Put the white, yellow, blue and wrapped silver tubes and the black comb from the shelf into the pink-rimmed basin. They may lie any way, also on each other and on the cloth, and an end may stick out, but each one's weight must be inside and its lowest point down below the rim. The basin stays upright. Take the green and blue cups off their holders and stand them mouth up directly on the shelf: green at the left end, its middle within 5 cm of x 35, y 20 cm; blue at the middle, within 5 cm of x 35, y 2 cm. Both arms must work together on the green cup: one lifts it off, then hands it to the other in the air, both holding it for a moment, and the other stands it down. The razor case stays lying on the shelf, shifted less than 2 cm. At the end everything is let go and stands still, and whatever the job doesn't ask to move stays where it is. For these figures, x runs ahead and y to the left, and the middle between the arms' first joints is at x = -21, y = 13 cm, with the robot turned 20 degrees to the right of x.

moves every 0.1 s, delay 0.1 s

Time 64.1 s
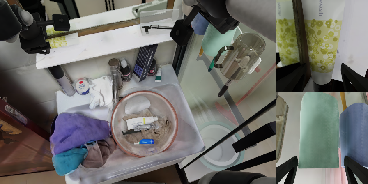C561 R549580350559574532450502587069e557529251 L419620363495595530530530409053e399556265

R504510500
R504510500
R504510500
R504510500
R504510499499500500494
R504510499499500500494
R504509498
R503505499
R503505499
R503505499
R503505499
R503505499
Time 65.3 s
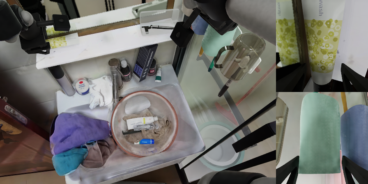C561 R550582350559574532450502587063e557530251 L419620363495595530530530409053e399556266

R502504500
R501503500
R501502500
hold
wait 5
R500500500499500500460 L500501500500500500460
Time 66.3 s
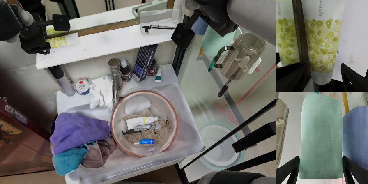C561 R550583350559574531450503587063e558530251 L419620363495595530530530409053e399556266

R500501500499500500460 L500501500500500500460
R501501500500500500460 L500501500500500500461
R501502500500500500460 L501502500500500499465
R501488501500500500460 L501494498500500499465
R500475500 L502486496500500499465
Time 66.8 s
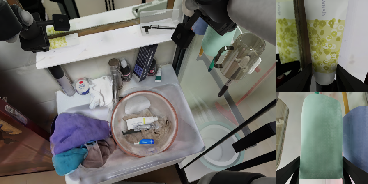C561 R550583350559574531450503587056e558530251 L419620364495595530530530409035e399556265

R500462500 L506481492499501499490
R500452500 L508477490
R499457501 L511481490
R494469498 L516487486499502498490
R488475495 L521492480497503497490
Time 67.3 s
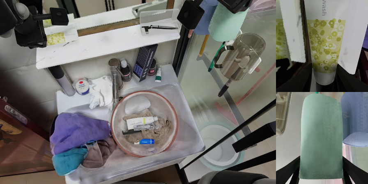C561 R551568350559575531451502587056e556529249 L421612361495595530529531409035e400553263

R475481492500499500490 L527498476496503497490
R467486490501499501490e481488493 L530501476497503497490
R473492491e482490493 L523504481498503497490
R477495492503500502490 L522505483498503497490
R474500493504499506490 L525507481498502497490
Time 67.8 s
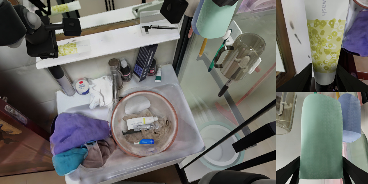C561 R541563347557576531450501587056e551526248 L432613351500597526525525407035e399551259

R476500493503498506490 L526508482498503498490
R482501495504497509490 L526510484498503498490
R485504497506497513490 L528512484498502497490
R488504497505497512490 L529513484497503497490
R488504497505497512490 L529517486497504497490e498510510
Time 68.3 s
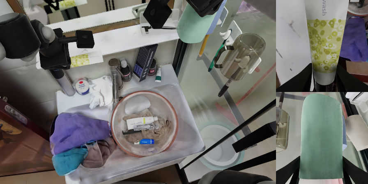C561 R533567346544581538449488585056e554526246 L442617343503597523524522405035e399551260

R487505498506497514490 L528519487498503497490e499513513
R489504498505497512490 L527518488497503497490
R489505498505497512490 L527518489497503498490
R488507498506497514490 L528519491498503498490
R490507498505497512490 L528517491498503497490
